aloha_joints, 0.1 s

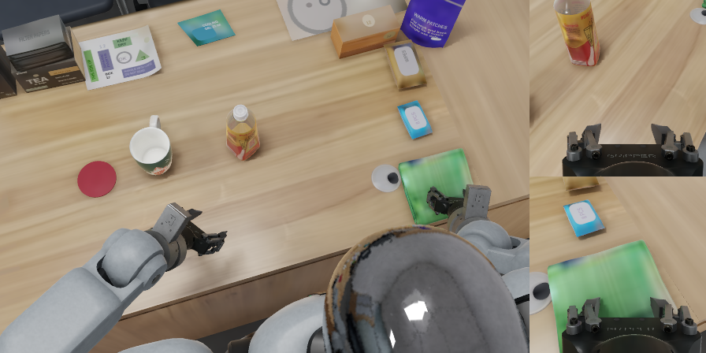R joints -81 19 -12 121 81 4 55, 333 -364 25, 61 -22 -76, -30 -95 3, 64. L joints 76 -17 -1 -129 -53 41 -1, 333 157 105, 38 -43 -82, -76 -65 -1, 66. Camera -23 119 1288, 34 -7 -94, -19 -98 0
[1.328, -0.301, -0.024, -2.249, -0.923, 0.709, -0.018, 0.64, -1.418, 0.337, -0.214, 2.119, 1.413, 0.064, 0.961, 0.63]

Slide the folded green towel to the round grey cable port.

[1.328, -0.301, -0.024, -2.249, -0.923, 0.709, -0.018, 0.64, -1.413, 0.397, -0.242, 2.149, 1.387, 0.036, 1.000, 0.64]
